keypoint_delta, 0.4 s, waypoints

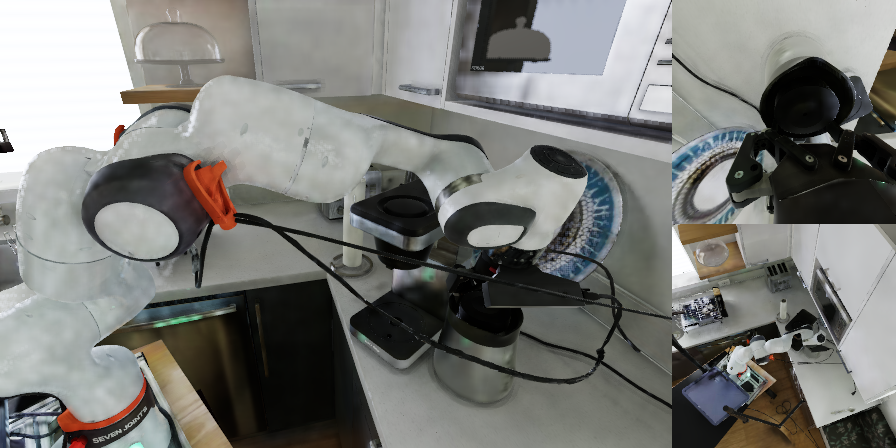R 282 432 525, 2 93 36, -100 1 4, 86. Camera 601, -1 44 90, 100 2 0

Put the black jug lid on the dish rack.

R504500500439499519518497488
